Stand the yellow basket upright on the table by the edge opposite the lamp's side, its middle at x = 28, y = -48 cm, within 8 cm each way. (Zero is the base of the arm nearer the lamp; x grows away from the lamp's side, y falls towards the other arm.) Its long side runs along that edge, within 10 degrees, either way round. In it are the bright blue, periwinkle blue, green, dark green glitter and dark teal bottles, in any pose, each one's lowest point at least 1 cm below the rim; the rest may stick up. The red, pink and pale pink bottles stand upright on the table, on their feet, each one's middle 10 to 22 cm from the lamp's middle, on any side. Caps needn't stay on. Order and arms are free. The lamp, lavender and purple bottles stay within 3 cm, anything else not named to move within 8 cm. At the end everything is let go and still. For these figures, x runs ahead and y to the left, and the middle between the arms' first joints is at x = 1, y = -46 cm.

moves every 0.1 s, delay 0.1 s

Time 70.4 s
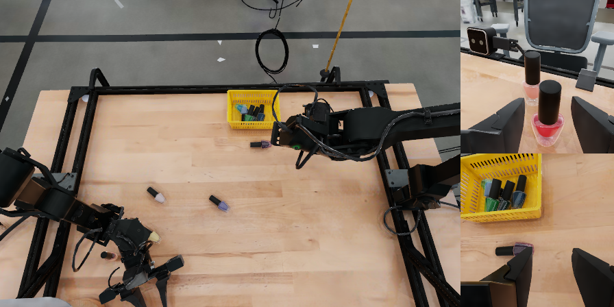C565 R539658338481578559597524501028 L459674236540526412409500459033

L493469517
L492463519
L492467516
L493476513
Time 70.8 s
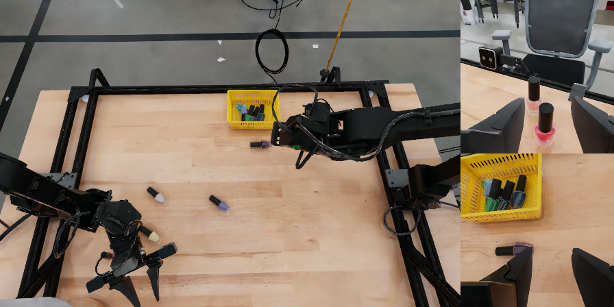C565 R539658338481578559597524501028 L456662242540526412409499459033

L496488507
L499496502
hold
hold
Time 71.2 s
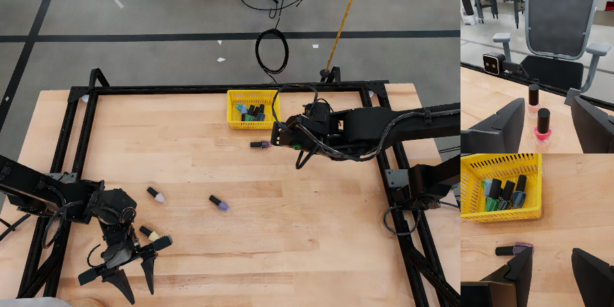C565 R539658338481578559597524501028 L455657244539526412409499459033

hold
hold
hold
hold
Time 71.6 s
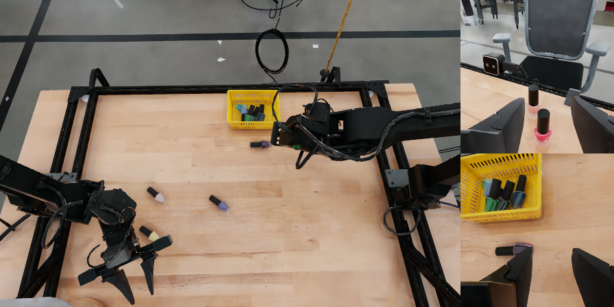C565 R539658338481578559597524501028 L455657244539526412409499459033

hold
hold
hold
hold
